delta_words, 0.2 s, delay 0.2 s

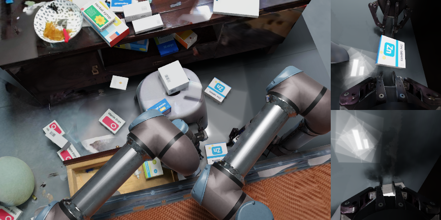R 329 1672 353, -45 84 -31, 22 -23 -95, 32. L 174 1672 318, 39 90 -22, 22 -32 -92, 32. Camera 1695, 0 95 32, 100 0 0

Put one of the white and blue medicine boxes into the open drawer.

R left 12 down 1 near 3 tipaway 1 open 1 L right 0 tipaway 0 close 1
